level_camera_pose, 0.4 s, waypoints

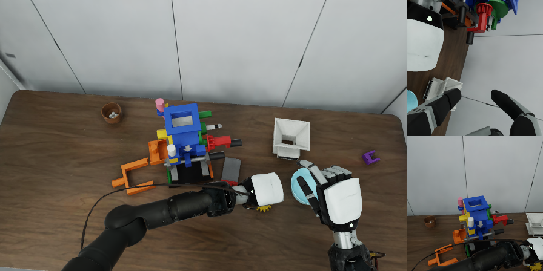R 226 737 264, -41 49 77, -20 -87 44, 37, tips -6 128 181, -7 183 178, -16 123 108, -30 128 112, -51 130 118. L 177 980 258, -4 100 1, 100 4 -2, 58, tips 52 122 170, 48 199 164, 39 129 100, 54 131 101, 76 130 103. Camera 1005, 0 90 44, 100 0 0
R557684316459549577480413544037t500500500i500500500m500500500r500500500l500500500 L544745315496600501600504498058t500500500i500500500m500500500r500500500l500500500

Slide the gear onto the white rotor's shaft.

R557684316459549577480413545044t500501500i500499500 L545735314498600501600503497012
